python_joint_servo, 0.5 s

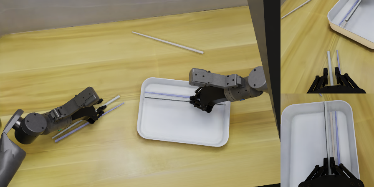R joints 27 60 -53 -90 23 18 53, 370 -201 67, 8 60 -80, 97 -23 -8, 5. L joints -16 44 46 -95 -22 22 -32, 399 78 41, 31 -69 -66, -91 -41 -1, 17. Camera 150 -11 1100, 25 -3 -97, -13 -99 0
right.servo_j([0.473, 1.054, -0.917, -1.573, 0.399, 0.309, 0.919])
right.gripper.move(0.005)
left.servo_j([-0.277, 0.772, 0.804, -1.654, -0.384, 0.387, -0.556])
left.gripper.move(0.017)

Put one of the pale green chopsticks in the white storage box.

right.servo_j([0.454, 1.070, -0.912, -1.593, 0.411, 0.307, 0.905])
right.gripper.move(0.000)
left.servo_j([-0.246, 0.767, 0.789, -1.618, -0.402, 0.333, -0.545])
